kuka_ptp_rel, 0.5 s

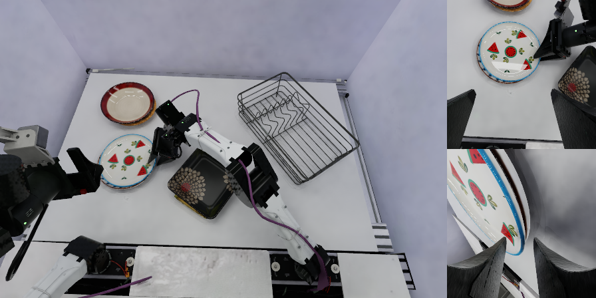R joints 47 148 127 -39 -29 53, 323 190 36, -4 66 -75, 2 -75 -66, 31. L joints -17 36 63 -60 -15 -19, 183 287 274, 86 2 -52, 10 -98 15, 92. Camera -22 -45 789, 47 -1 -88, 3 -100 2

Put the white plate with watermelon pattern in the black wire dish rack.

R: PTP_REL {A1 0.08, A2 -0.20, A3 0.07, A4 -0.19, A5 0.15, A6 0.37}
R: GRIP(0.0)
